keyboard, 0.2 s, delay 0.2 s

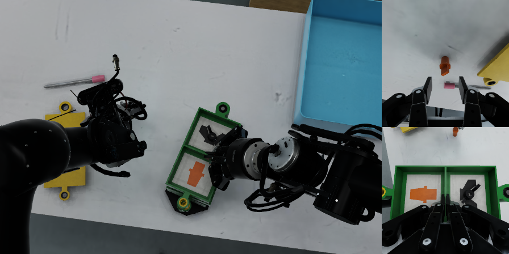R 42 871 165, -46 87 19, 39 0 92, 4. L -182 956 291, -18 87 47, -93 0 -36, 46. Camera 1019, 0 97 25, 100 0 0

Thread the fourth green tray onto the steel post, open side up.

R> f6 x4
